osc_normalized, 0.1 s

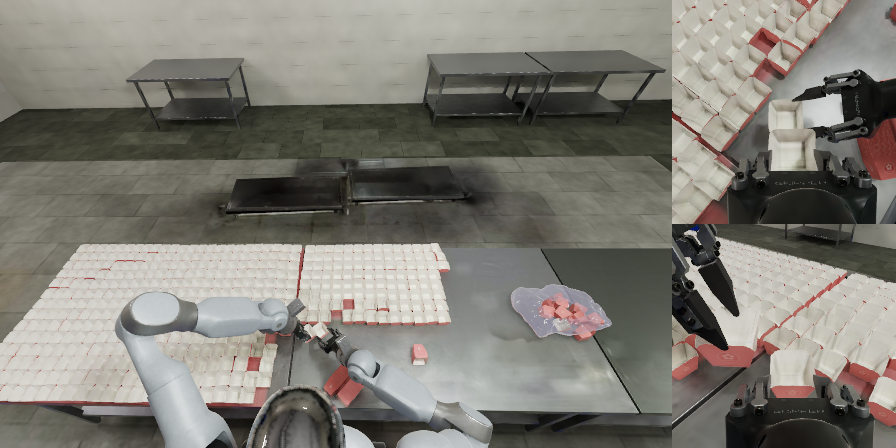R 478 31 114, 64 51 -57, 62 -78 1, 51. L 447 90 188, 22 -27 -94, -79 -62 -1, 51. Camera -47 -65 1322, 70 3 -72, 2 -100 -2

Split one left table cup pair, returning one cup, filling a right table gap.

[0.063, -0.041, 0.004, 0.000, -0.004, -0.118, 0.03, -0.131, 0.116, -0.006, -0.004, 0.003, -0.115, 0.06]
